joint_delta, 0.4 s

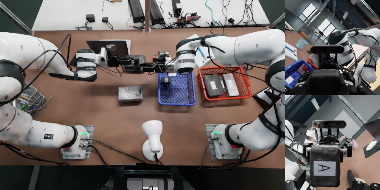R joints 16 27 28 -120 121 121 -113, 407 81 262, 2 100 1, 71 -1 -71, 82. L joints -6 12 -17 -135 -107 105 104, 432 81 290, -1 -100 0, -70 1 71, 54. Camera -11 34 933, 32 2 -95, 0 -100 -2

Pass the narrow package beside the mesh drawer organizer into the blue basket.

R499491502493500505508460 L500500500500500500500460
